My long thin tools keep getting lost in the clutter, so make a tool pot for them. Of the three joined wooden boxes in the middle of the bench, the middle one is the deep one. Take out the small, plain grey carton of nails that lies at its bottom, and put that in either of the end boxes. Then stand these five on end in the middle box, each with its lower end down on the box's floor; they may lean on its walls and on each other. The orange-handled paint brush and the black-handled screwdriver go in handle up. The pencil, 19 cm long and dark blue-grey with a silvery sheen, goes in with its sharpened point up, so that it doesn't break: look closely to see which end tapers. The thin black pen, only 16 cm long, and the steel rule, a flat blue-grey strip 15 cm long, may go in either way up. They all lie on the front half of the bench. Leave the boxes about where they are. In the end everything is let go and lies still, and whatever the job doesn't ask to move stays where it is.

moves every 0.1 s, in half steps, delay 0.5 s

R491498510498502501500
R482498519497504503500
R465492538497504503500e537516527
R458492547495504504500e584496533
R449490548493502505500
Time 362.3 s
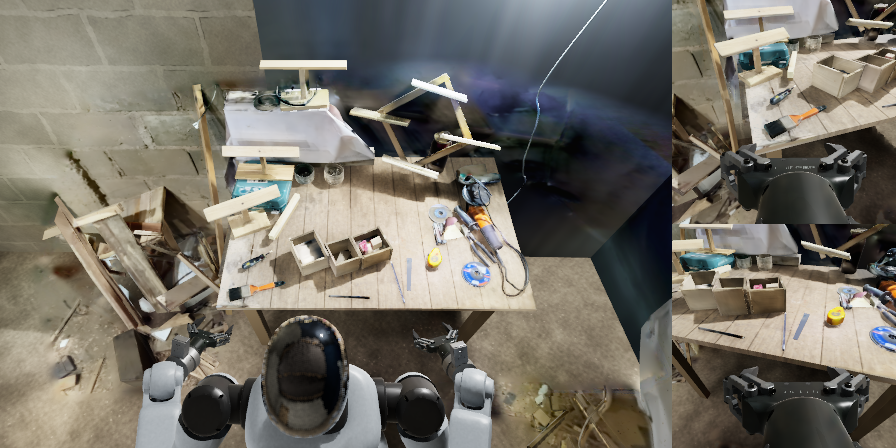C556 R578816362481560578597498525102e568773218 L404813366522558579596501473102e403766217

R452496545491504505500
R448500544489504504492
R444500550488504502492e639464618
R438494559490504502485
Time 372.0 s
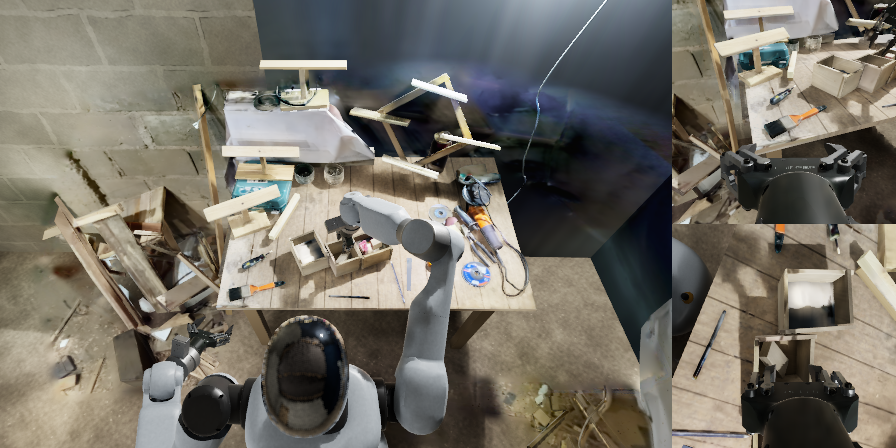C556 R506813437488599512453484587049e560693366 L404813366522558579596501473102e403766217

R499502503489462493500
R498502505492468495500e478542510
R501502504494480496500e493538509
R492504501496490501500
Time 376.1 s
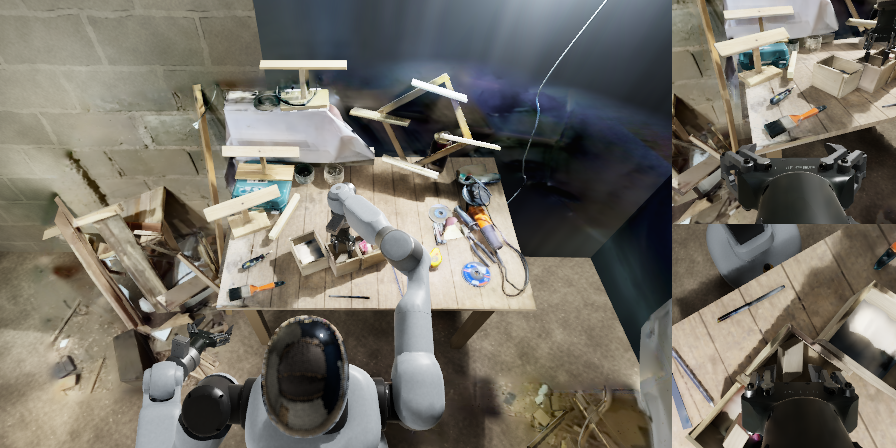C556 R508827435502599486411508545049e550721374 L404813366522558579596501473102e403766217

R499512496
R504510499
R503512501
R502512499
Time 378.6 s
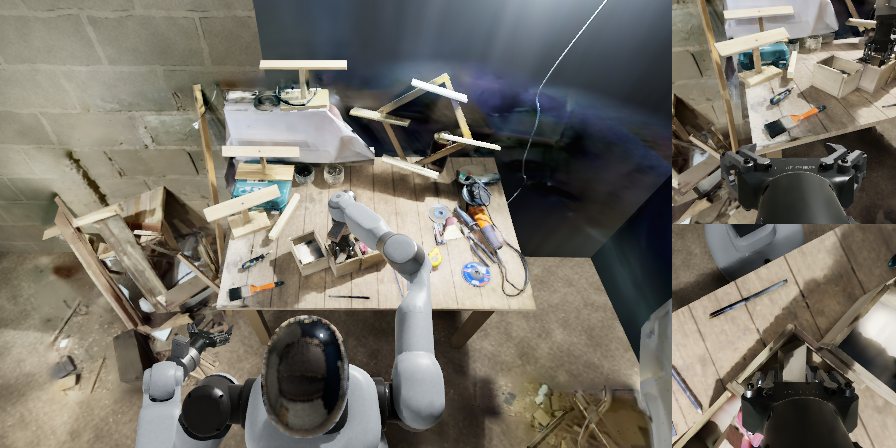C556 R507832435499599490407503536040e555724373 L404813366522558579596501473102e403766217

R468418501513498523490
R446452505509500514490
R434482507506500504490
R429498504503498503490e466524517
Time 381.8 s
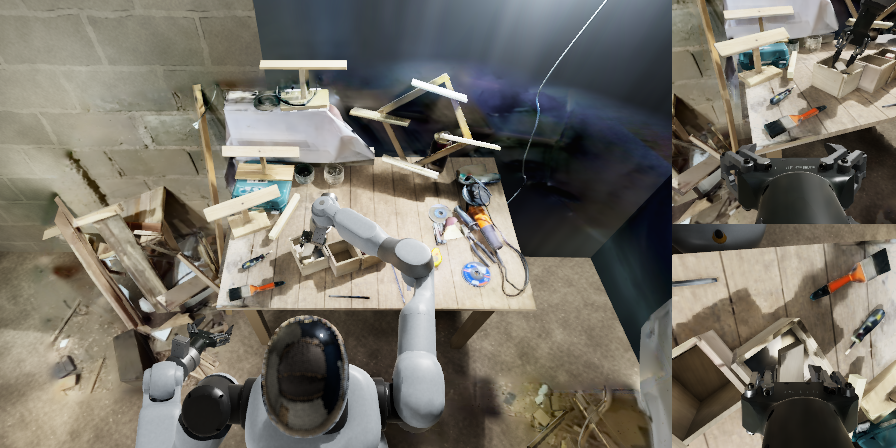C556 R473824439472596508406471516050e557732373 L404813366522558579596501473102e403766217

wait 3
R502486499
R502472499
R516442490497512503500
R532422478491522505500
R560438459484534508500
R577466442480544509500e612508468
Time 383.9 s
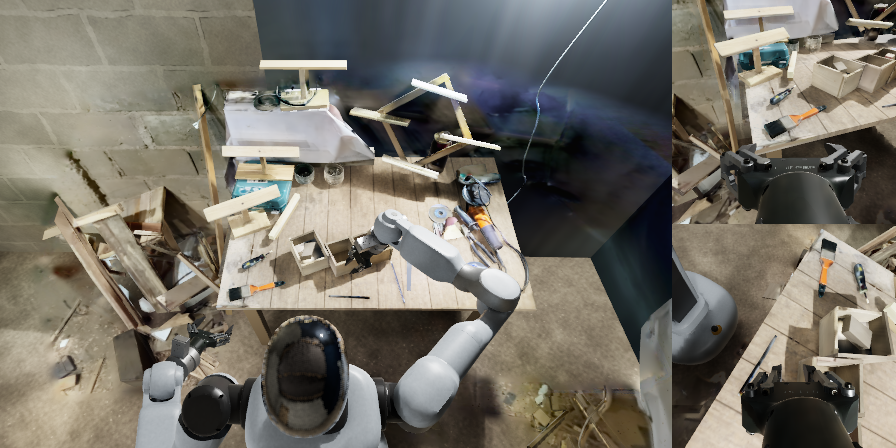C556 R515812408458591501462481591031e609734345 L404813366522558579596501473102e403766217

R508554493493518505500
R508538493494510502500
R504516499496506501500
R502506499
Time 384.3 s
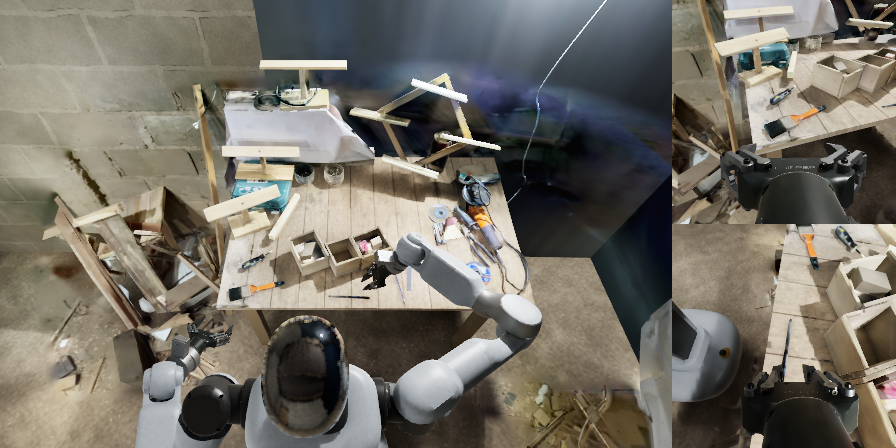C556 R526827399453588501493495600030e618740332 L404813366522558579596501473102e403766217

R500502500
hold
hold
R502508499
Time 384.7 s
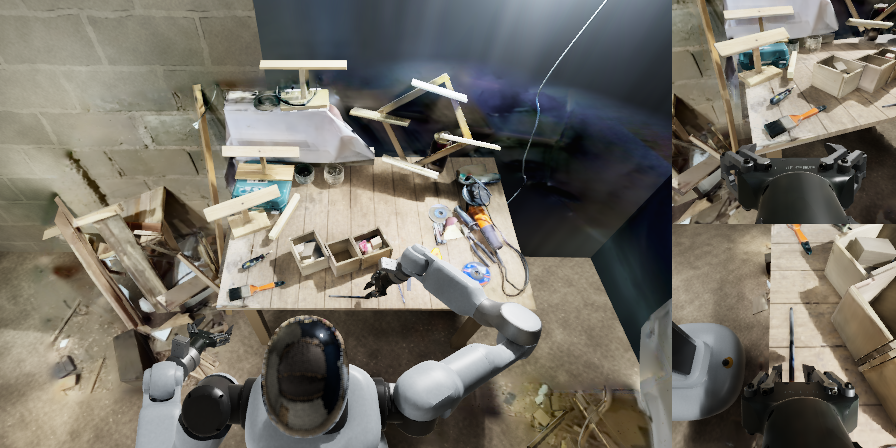C556 R528834398451587502502499600030e619744329 L404813366522558579596501473102e403766217

R503512501
R503514501
R500510500
R500510500
R500512500500498500500
R502516499
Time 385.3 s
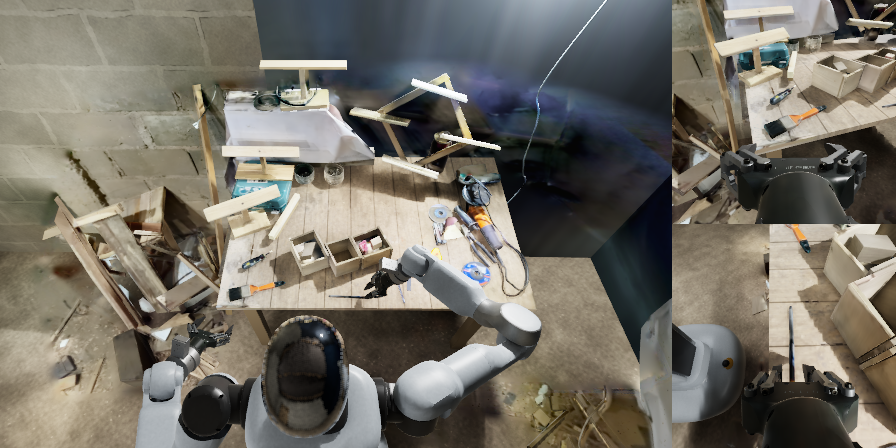C556 R528835398450587502502499600030e619745329 L404813366522558579596501473102e403766217

R502512499
R502512499
R500512500
R501514497
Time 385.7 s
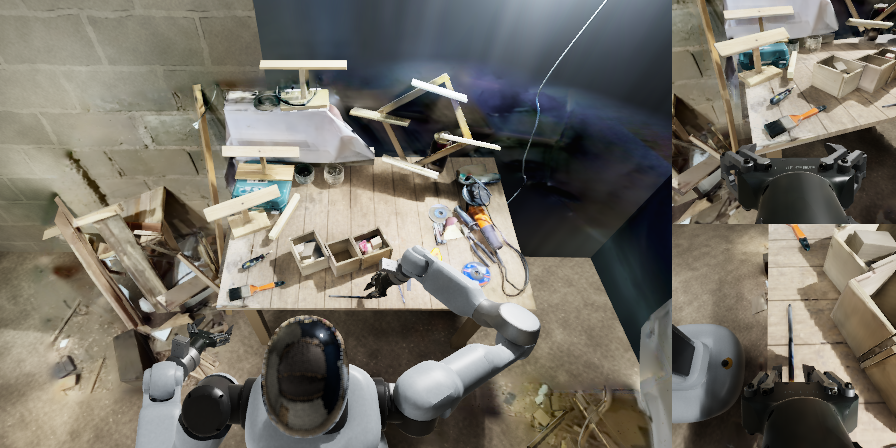C556 R528837398450587502502499600030e618746330 L404813366522558579596501473102e403766217

R501514497
R501514497
R500512500
R500512500
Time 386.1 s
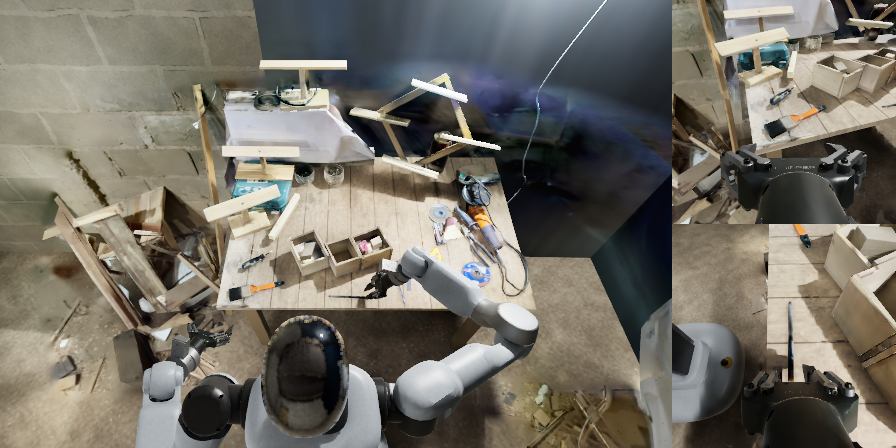C556 R528839398450587502502499600030e618746330 L404813366522558579596501473102e403766217

R500512500
R501512497
R501512497
R502512499
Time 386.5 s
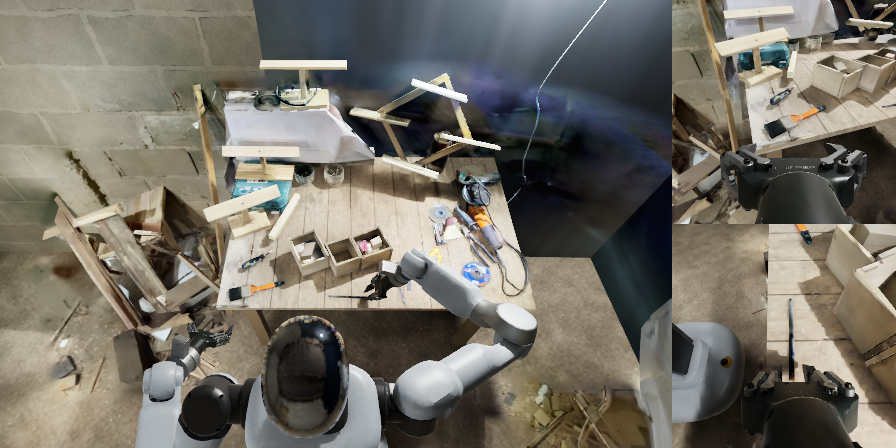C556 R528841398450587501502499600030e617747330 L404813366522558579596501473102e403766217

R500512500
R501514497
R503516497
R500500500
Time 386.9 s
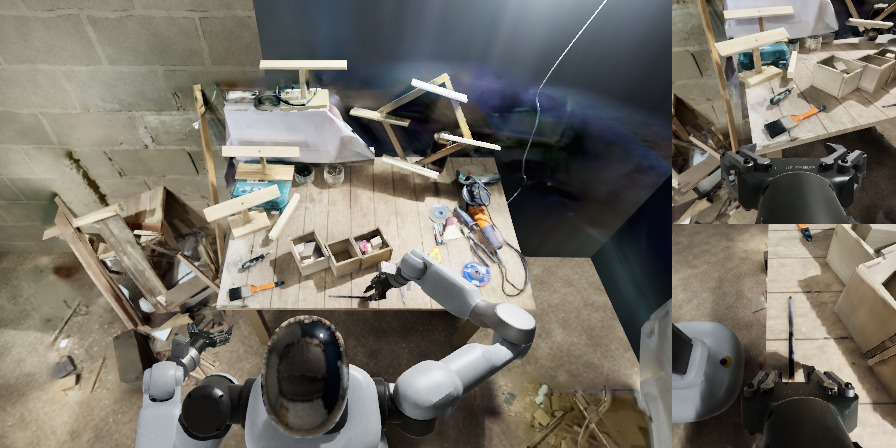C556 R528843398450587502502499600030e617748330 L404813366522558579596501473102e403766217

R500500500500500500500
hold
hold
R504502499500500500470
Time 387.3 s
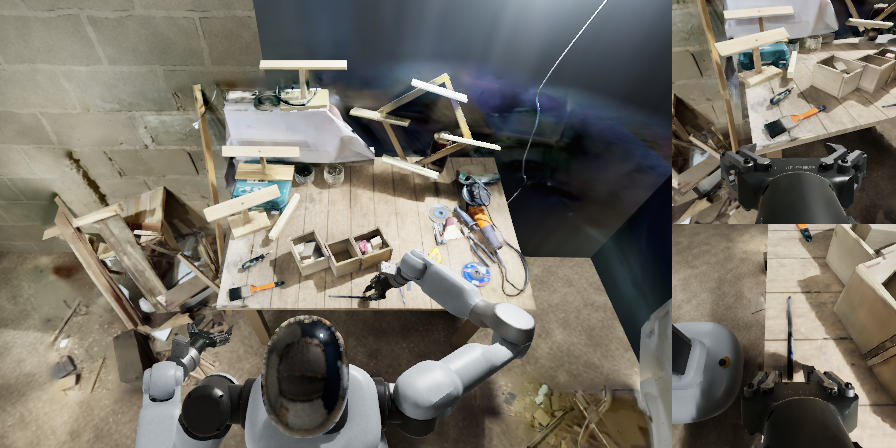C556 R527843399449586502501499600030e617748331 L404813366522558579596501473102e403766217

R504502499500500500470
R502502499500500500481
R502502499500500500493
R502502499500500500493
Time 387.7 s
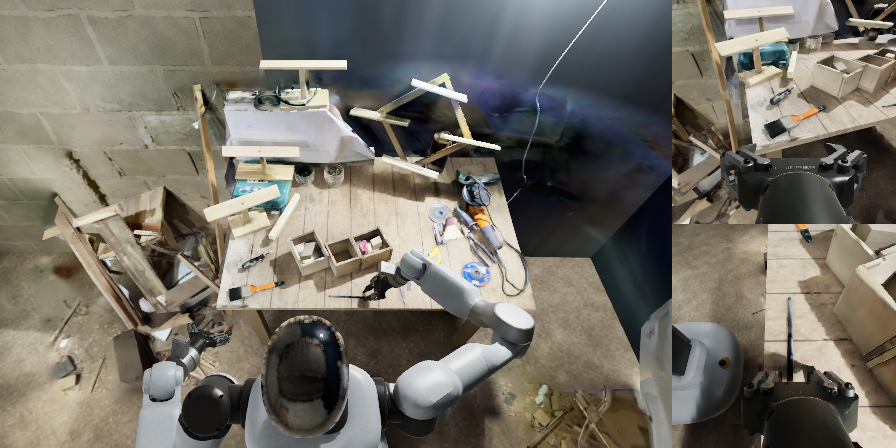C556 R527843399450586502501499600030e617748331 L404813366522558579596501473102e403766217

R500502500500500500493
hold
hold
hold
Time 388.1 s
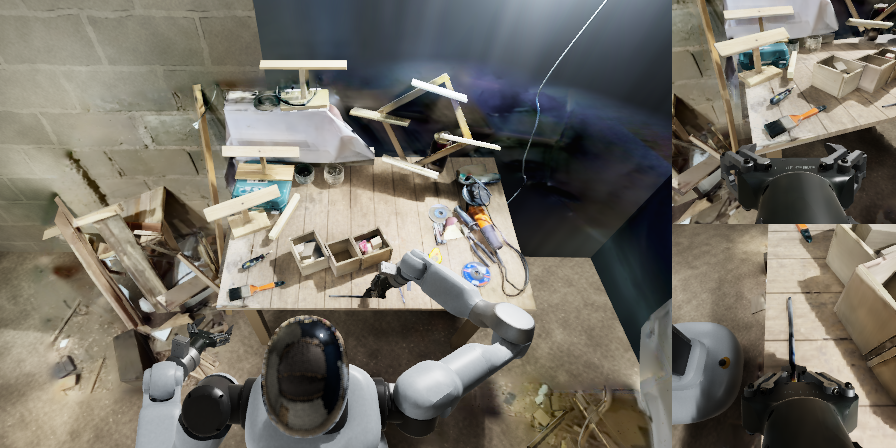C556 R527843399449586502501499600008e617748331 L404813366522558579596501473102e403766217

hold
R500486500501500497493
R502472499501498497493
R499436503509488488493
R498408505515482477493
R485384512521472471493
R486380514526468465493
R482378519527466463493
R481380518527464463493e468432552
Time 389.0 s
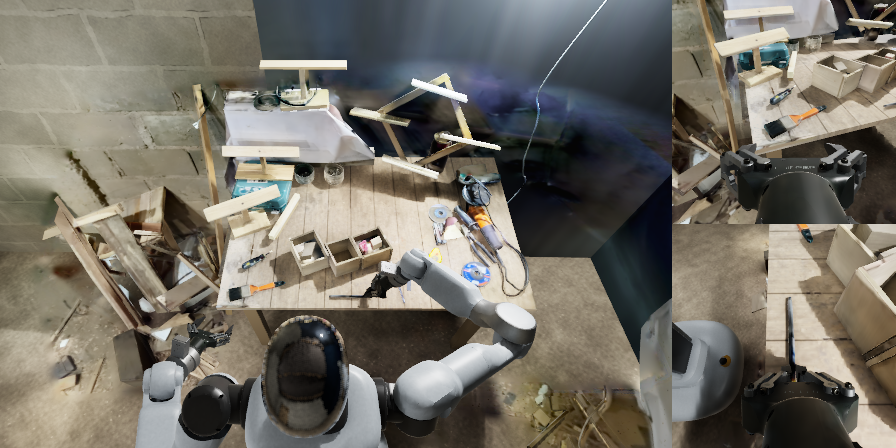C556 R529839399454589502499497600008e617745332 L404813366522558579596501473102e403766217

R483382523527464463493e460424553
R482384526524466461493
R480390539526468461493
R478394551526466461493
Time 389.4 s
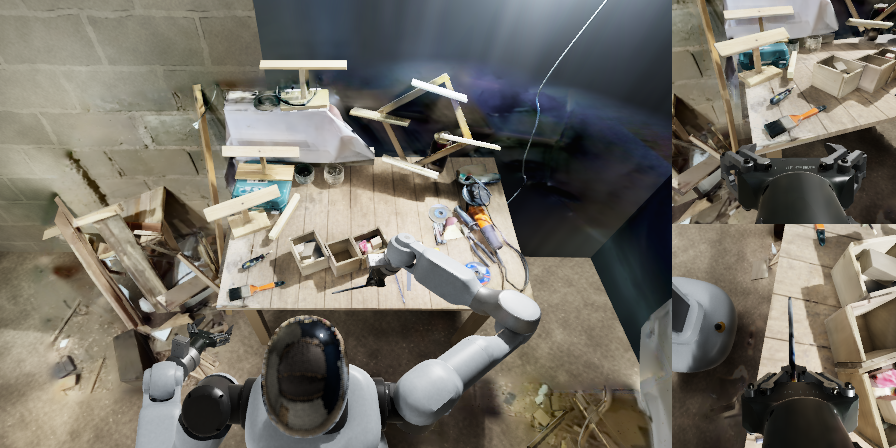C556 R529817402477597510477484596008e614733338 L404813366522558579596501473102e403766217

R475412565526466461493e418392545
R471426583526468461493e408394540
R471452596525468459493
R469472603525470459493
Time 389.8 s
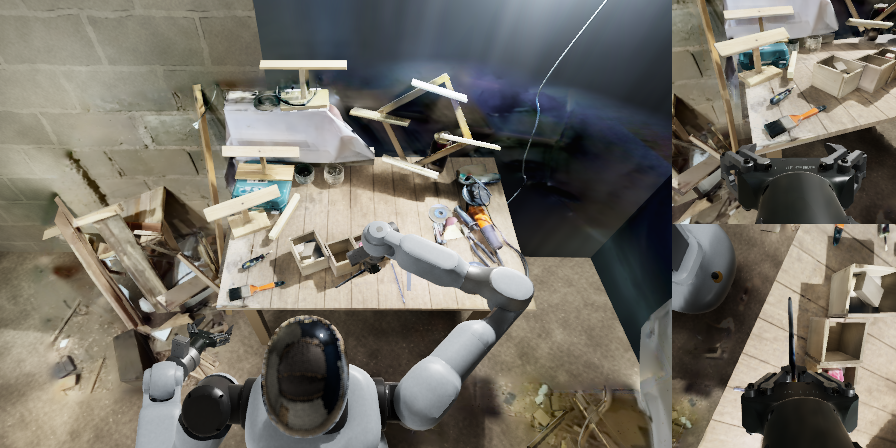C556 R527795409501597526450478584008e605717349 L404813366522558579596501473102e403766217

R468490599524472461493
R468496599522472462493e401462527
R476508579518476468493e413470519
R483510564518480472493
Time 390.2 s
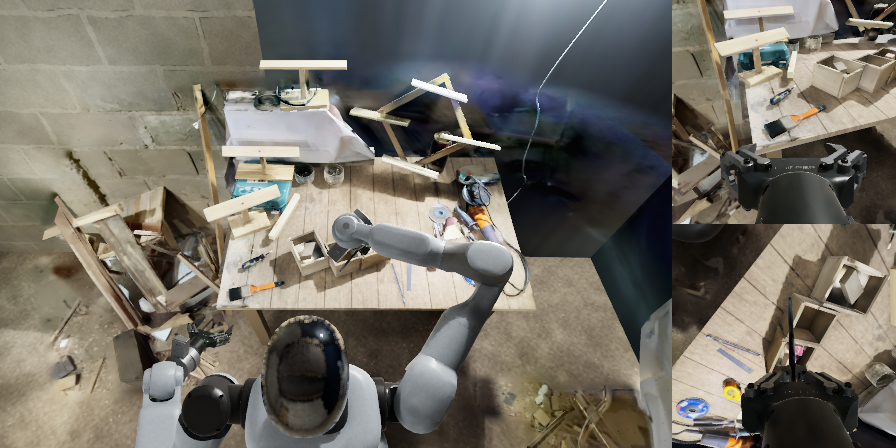C556 R521780425519587546425483564008e588700358 L404813366522558579596501473102e403766217

R491512539511488483493
R490514521505492490493
R495504510502496495493
hold
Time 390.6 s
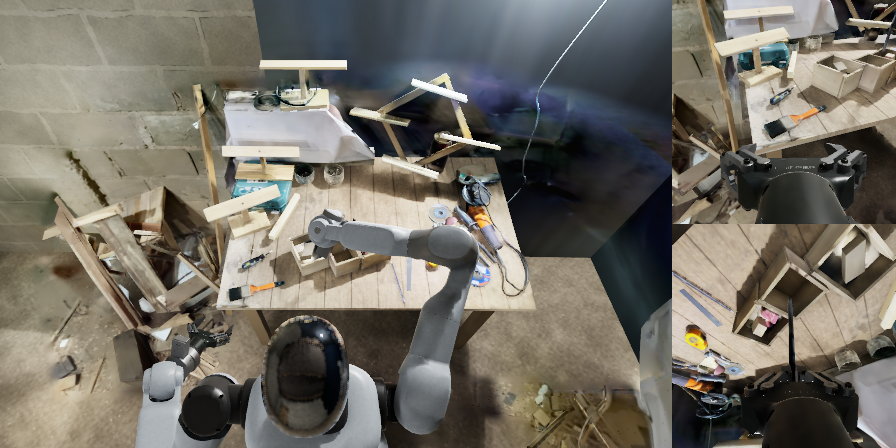C556 R514780445529571564411495546008e571695364 L404813366522558579596501473102e403766217

hold
hold
hold
R499528498
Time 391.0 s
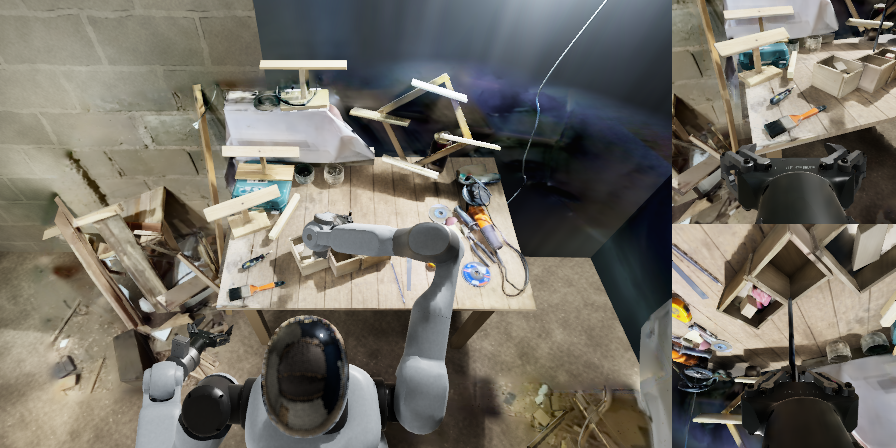C556 R513783451531565569408501540008e564694366 L404813366522558579596501473102e403766217

R499558498
R502564495
R501558497
R501554502
R501554497
R502542499e503542509
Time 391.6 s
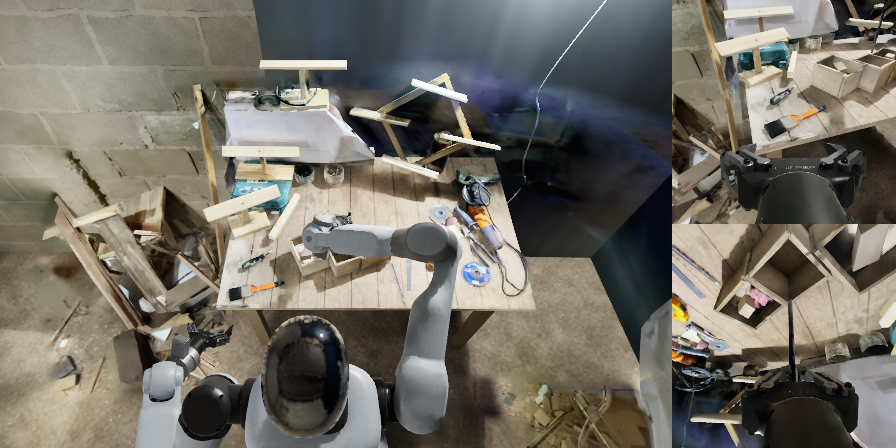C556 R513787451530565570408501539008e563696367 L404813366522558579596501473102e403766217

R502532499e507538508
R505530496
R504522499
R502518499
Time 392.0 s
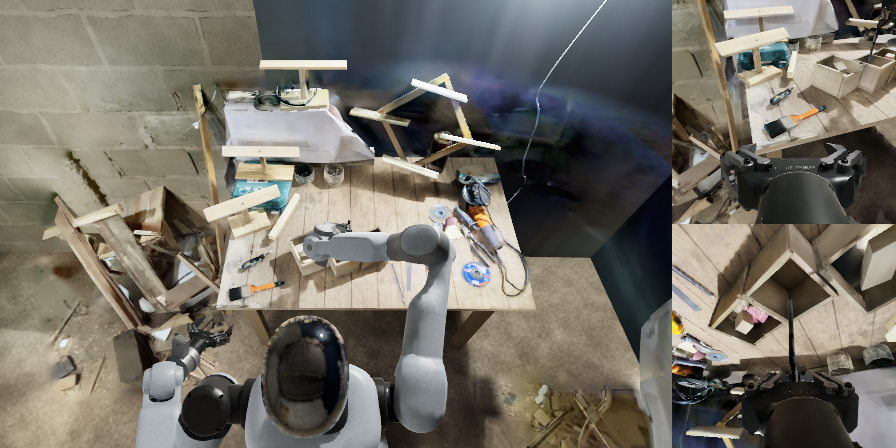C556 R513798451531565570408501539008e561703369 L404813366522558579596501473102e403766217

R502516499
R502514499e505524502
R502514499e508526504
R503516497
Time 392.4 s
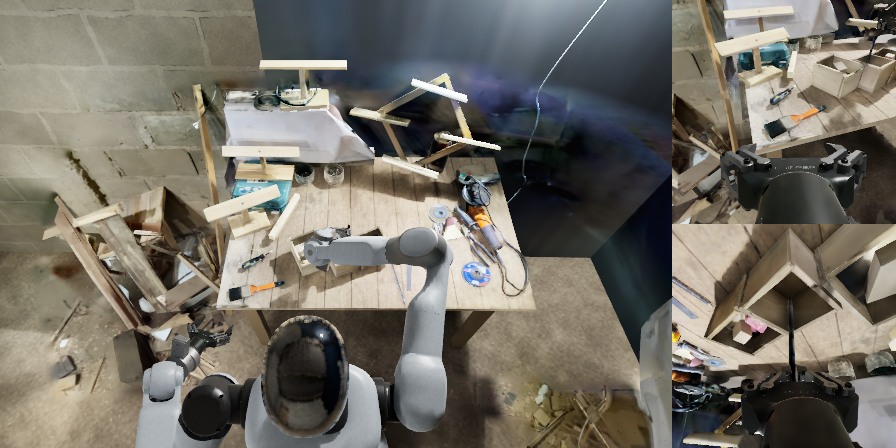C556 R513803451531565570408501539008e561708371 L404813366522558579596501473102e403766217

R504512499
R502506499500502500516
R502504499500502500516
R502502499500500500513
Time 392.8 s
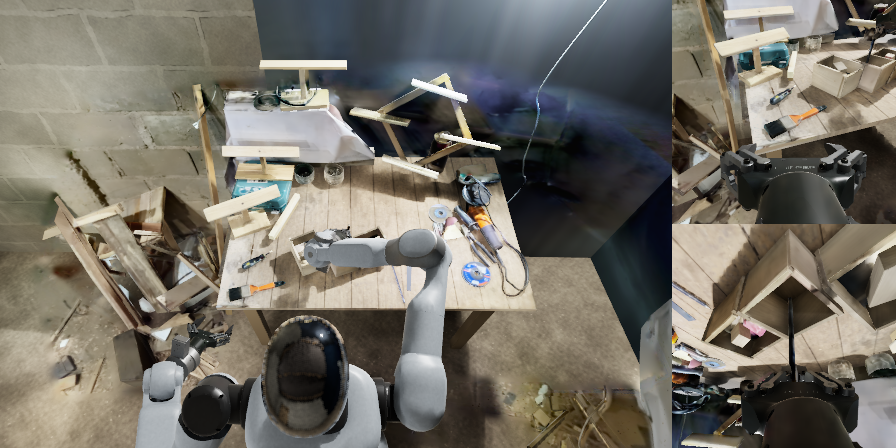C556 R513806451530565570408501539008e561711371 L404813366522558579596501473102e403766217

hold
hold
hold
hold
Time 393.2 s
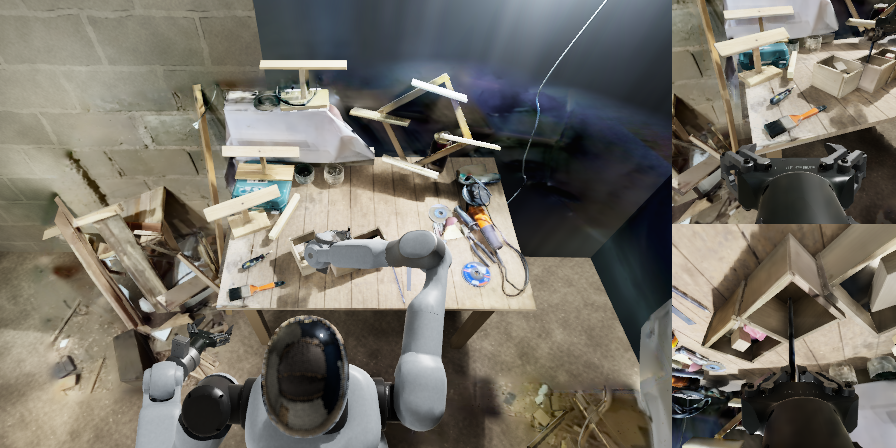C556 R513808451531565570408501539019e562713371 L404813366522558579596501473102e403766217

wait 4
R497490491
R493482481
R508462463494498502500
R526448448489496504500
R569454460482492504500
R596470472477490506500
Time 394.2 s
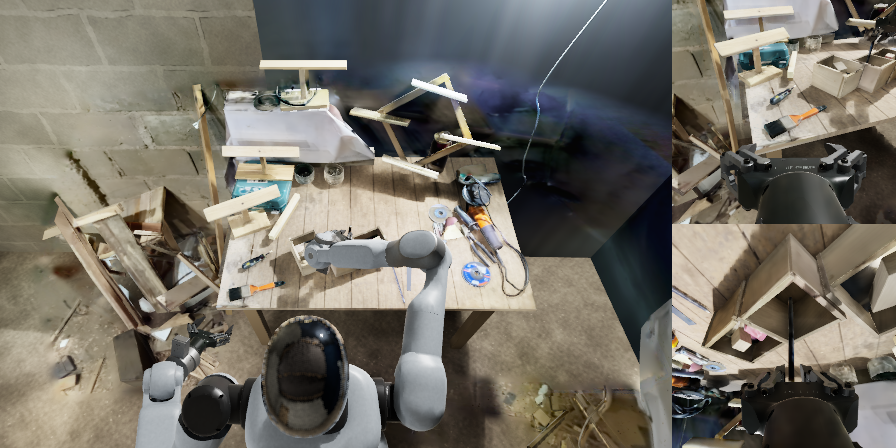C556 R513808450531565570408501539023e563712371 L404813366522558579596501473102e403766217

R618482485476492509507
R619488493476490509507
R620498497475492507510
R623506498475492507507
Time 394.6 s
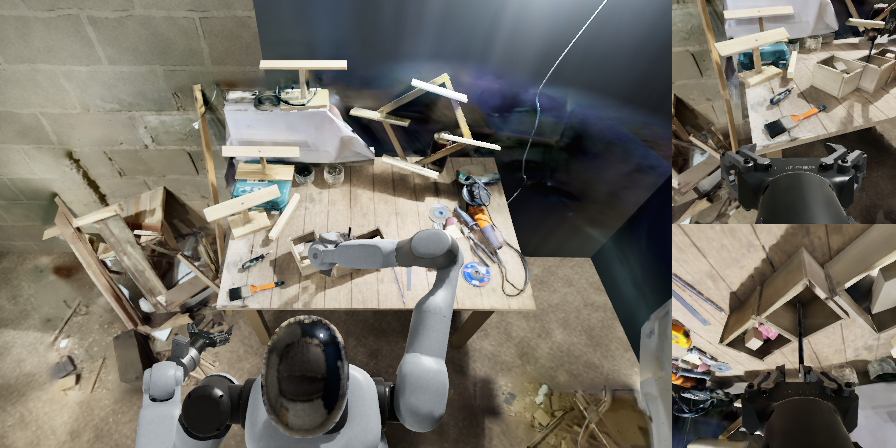C556 R518801441527571565406503535023e574706366 L404813366522558579596501473102e403766217

R620522501476492509508e573528444
R620536503475494507506e558540455
R598566501473494508500
R584582502473492508500
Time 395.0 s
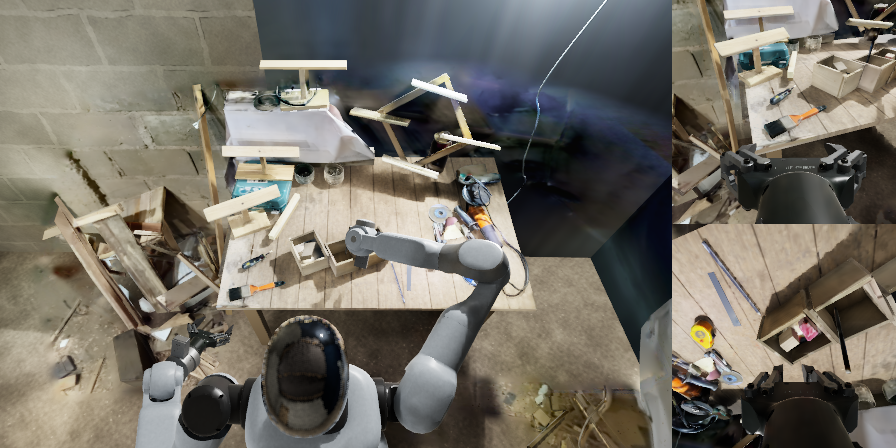C556 R542800438518584551404504527031e596703354 L404813366522558579596501473102e403766217

R568596501475492507500
R558602502477494506500
R534590500481494505500
R522576501486496503500
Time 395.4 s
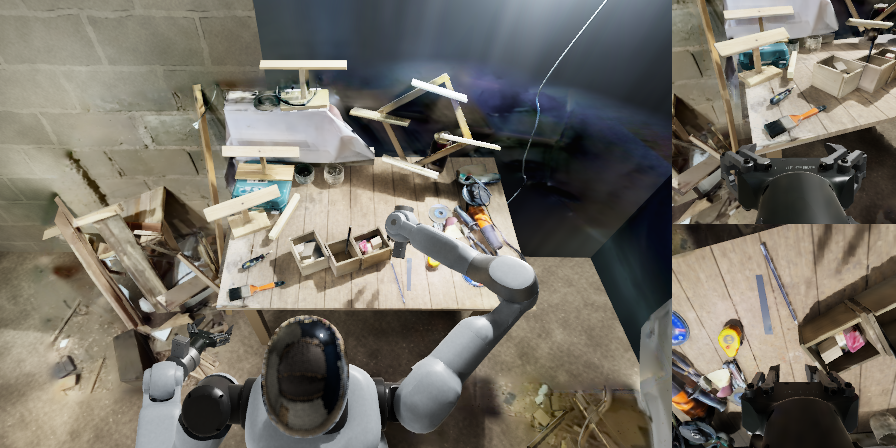C556 R564808438509593535402503518039e607708346 L404813366522558579596501473102e403766217

R510548505492498501500
R507532502
R501512504e485490512
Re488486509
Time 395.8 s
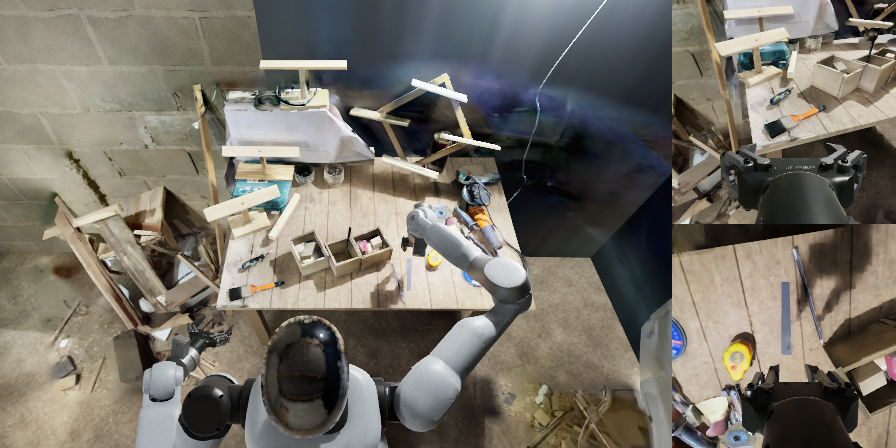C556 R574828437503598519401501511039e606716348 L404813366522558579596501473102e403766217

R500494506
R498494505
R497496503
hold
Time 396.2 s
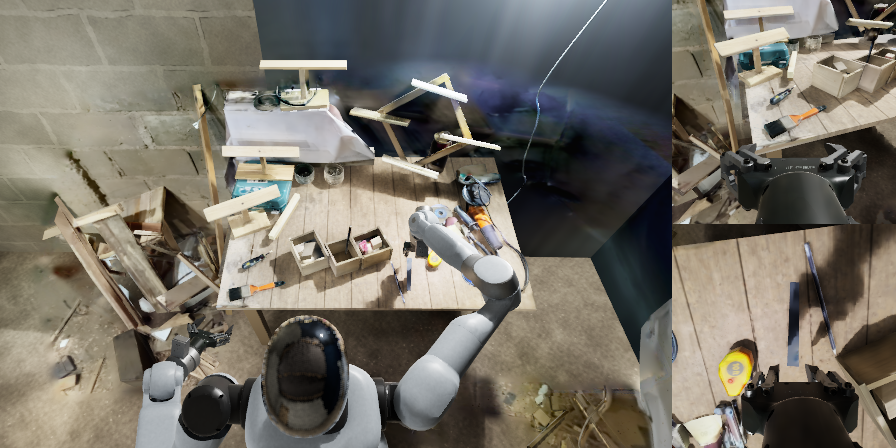C556 R576836437502599515400500510039e603719351 L404813366522558579596501473102e403766217

hold
hold
hold
hold
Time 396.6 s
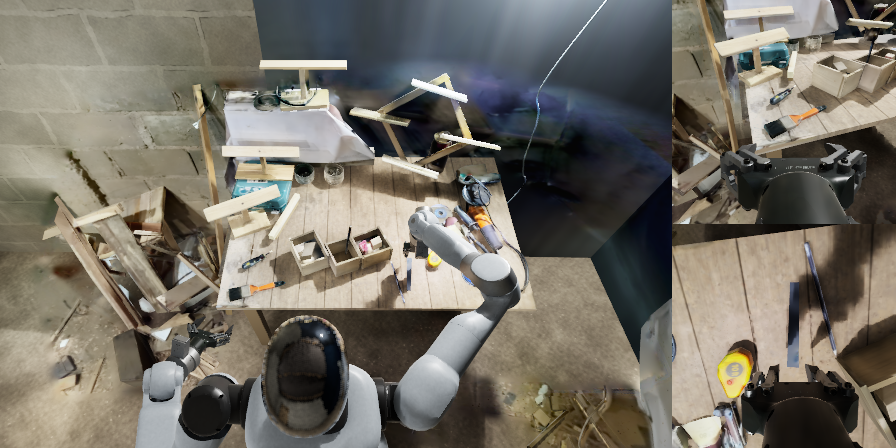C556 R576835437502599515400501510039e602718352 L404813366522558579596501473102e403766217

R500504500
R500510500
R500514500
R499512498498502501500e483486512
R499512498e481480513
R505508502
R503510501
R500508500
R499512498e486490509
R502514499e483486512
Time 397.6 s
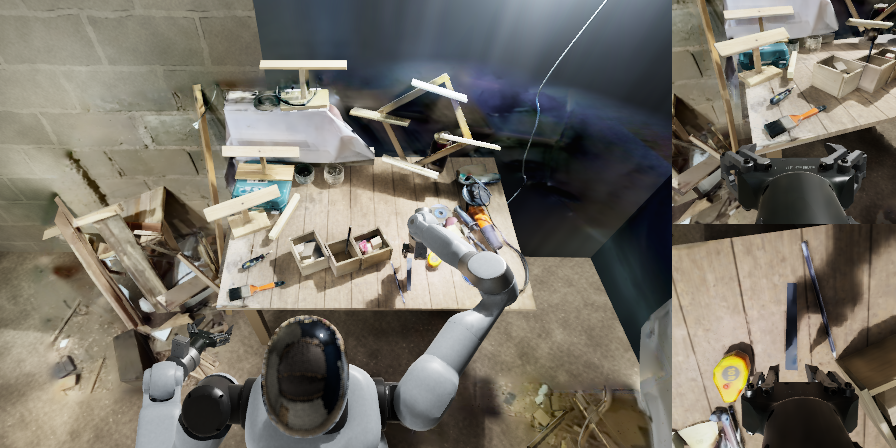C556 R575837437502599515401500510039e601717353 L404813366522558579596501473102e403766217

R504510501
R503508501
R500512500
R499514498
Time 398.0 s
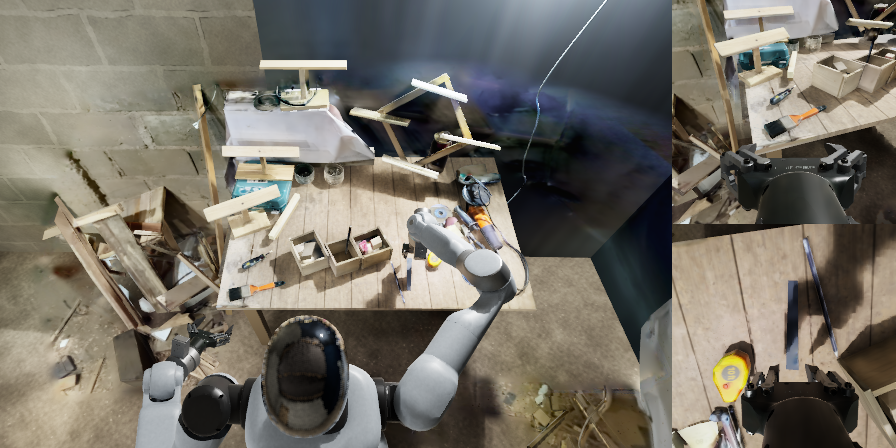C556 R575839437502599515401500511039e599716355 L404813366522558579596501473102e403766217

R501512497e483490511
R500510500e479486512
R504508501
R503508501
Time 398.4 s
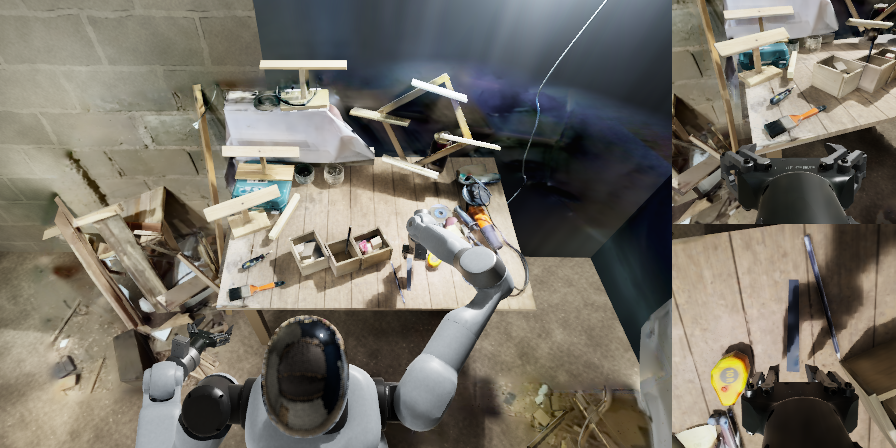C556 R575841438502599515401501511039e596715356 L404813366522558579596501473102e403766217

R500510500
R499512498
R501516496e483496511
R500500500
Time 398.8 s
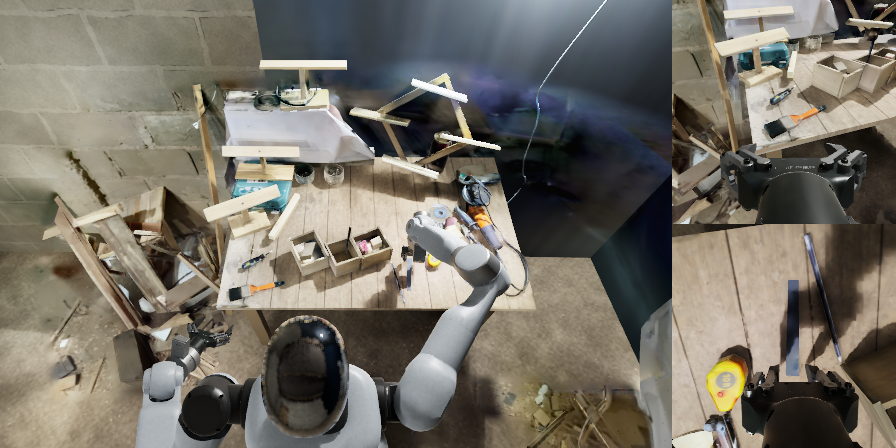C556 R575843437502599515401501511039e594714358 L404813366522558579596501473102e403766217

R500500500500500500500
R501504502
hold
R499502498500500500468
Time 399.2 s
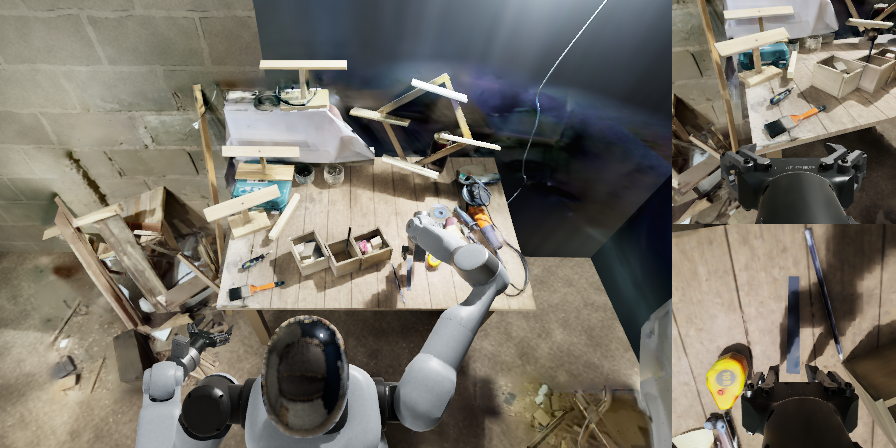C556 R575843439502599516401500511039e594714358 L404813366522558579596501473102e403766217

R499502498500500500468
R499502498500500500478
R501502497500500500488
R501502497500500500488
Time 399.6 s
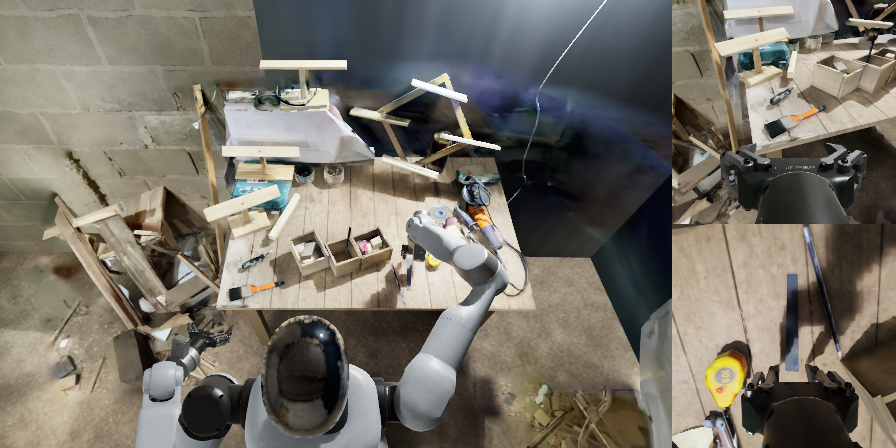C556 R575843439502599516401500511039e594714358 L404813366522558579596501473102e403766217

R499502498500500500488
hold
hold
hold
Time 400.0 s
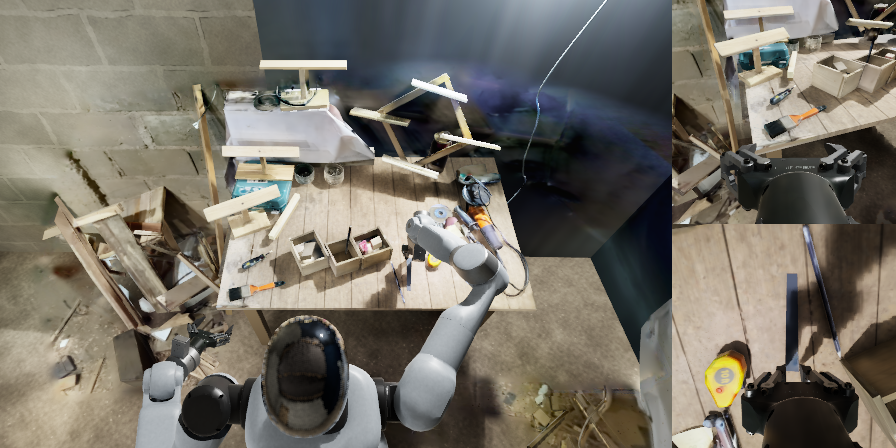C556 R575843439502599516401500511021e594713358 L404813366522558579596501473102e403766217

hold
R500488500
R500474500503500501490
R497438503513496502490
R496410506522494503490
R484390504530490506490
R477386502536488506490
R468384499539488507490
R461384497538488505490
R455388499538488505490
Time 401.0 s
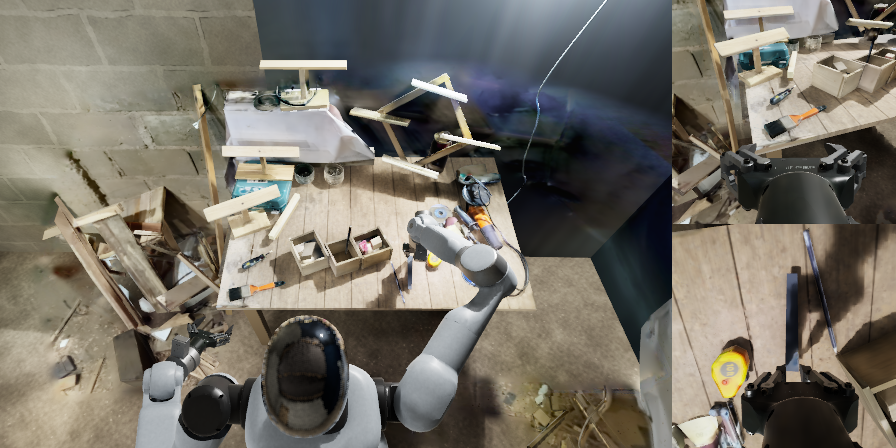C556 R575833439500597524400498509021e600708351 L404813366522558579596501473102e403766217

R449390501539486507490
R437400502539486507490e540518441
R423406505539486507490e530524459
R404428505539486507490
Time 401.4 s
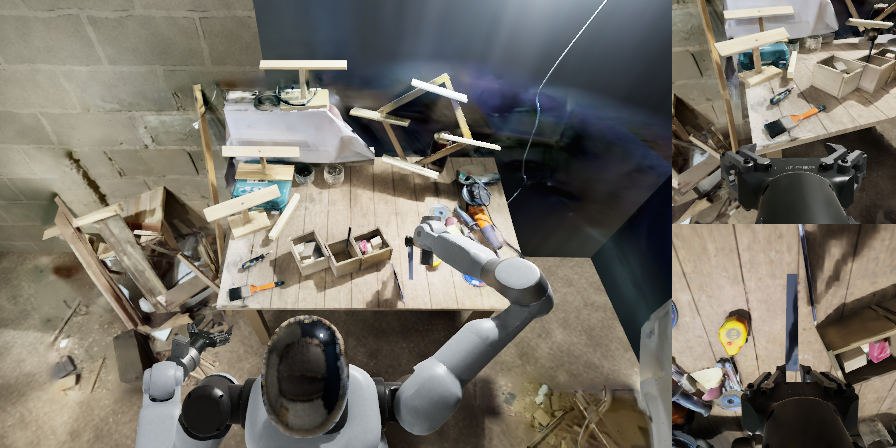C556 R571809441495586550400494500021e612700336 L404813366522558579596501473102e403766217

R396444506538488505490
R384468502536488504490
R378482504536486504500e476534558
R377498502536484504500e468548571
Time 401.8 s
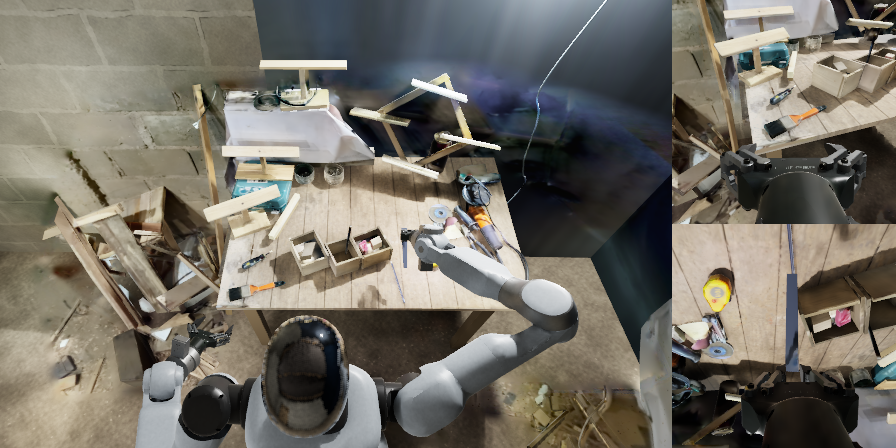C556 R559788442486568572401492488020e619700326 L404813366522558579596501473102e403766217

R500500500500500500500
R500500500500500500500
R492466518516500503500
R475508494
